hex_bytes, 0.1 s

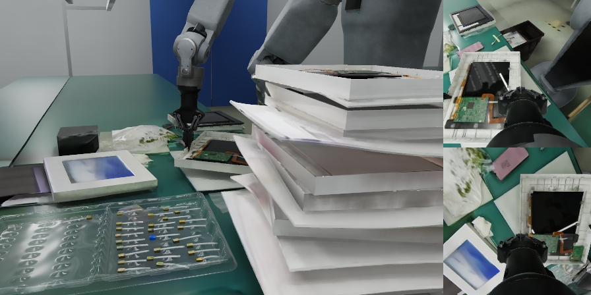R -101 331 1166, -4 100 -4, 97 3 -24, 2. L 146 337 1136, 9 87 48, 97 3 -24, 2. Camera 396, 0 27 96, 100 0 0

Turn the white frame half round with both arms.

7C48168057E7815789FFF8477FF81E83B800787FFF
